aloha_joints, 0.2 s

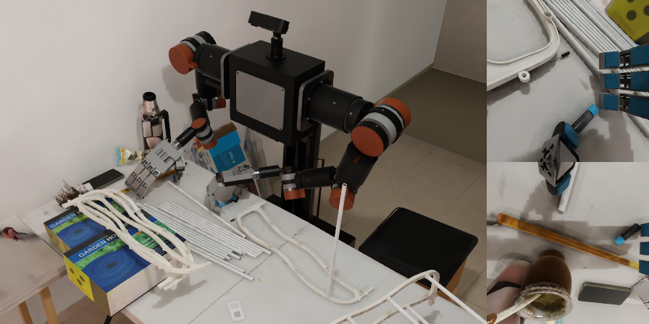R joints 82 -84 36 95 -70 -59 -129, 289 -370 38, -27 -45 -85, -85 52 0, 140, tips -102 -35 149, -163 -199 128, -134 -217 126, -104 -235 124. L joints -78 -109 -25 50 -42 39 -106, 195 -71 22, 22 23 -95, 96 -22 17, 53, tips -102 61 138, -106 127 140, -80 143 138, -50 154 133. Camera 1417 1106 1380, -62 -55 -56, -67 75 0
[-1.360, -1.904, -0.437, 0.874, -0.734, 0.680, -1.844, 0.37, -0.102, 0.061, 0.138, -0.106, 0.127, 0.140, -0.080, 0.143, 0.138, -0.050, 0.154, 0.133, 1.438, -1.458, 0.631, 1.652, -1.228, -1.037, -2.259, 0.98, -0.102, -0.035, 0.149, -0.163, -0.199, 0.128, -0.134, -0.217, 0.126, -0.104, -0.235, 0.124]

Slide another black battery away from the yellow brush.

[-1.360, -1.904, -0.437, 0.874, -0.734, 0.680, -1.844, 0.37, -0.103, 0.061, 0.138, -0.106, 0.126, 0.140, -0.079, 0.143, 0.138, -0.050, 0.154, 0.133, 1.415, -1.468, 0.639, 1.711, -1.167, -1.041, -2.357, 1.00, -0.102, -0.035, 0.149, -0.163, -0.200, 0.128, -0.133, -0.217, 0.126, -0.104, -0.235, 0.124]
